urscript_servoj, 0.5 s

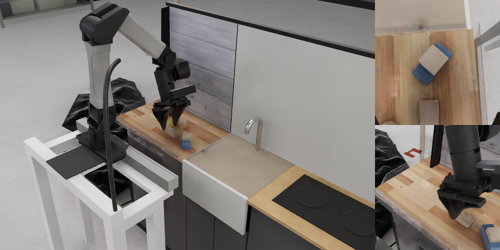R joints -7 93 50 -48 25 88, 243 -60 39, -6 -41 -91, -100 8 3, 47. Camera -515 -940 714, 60 62 -50, 72 -69 0
servoj([-0.1149, 1.6228, 0.8722, -0.8368, 0.4345, 1.5347])
rq_move(94)

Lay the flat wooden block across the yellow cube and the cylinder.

servoj([-0.1383, 1.6721, 0.8587, -0.7327, 0.4164, 1.4818])
rq_move(95)
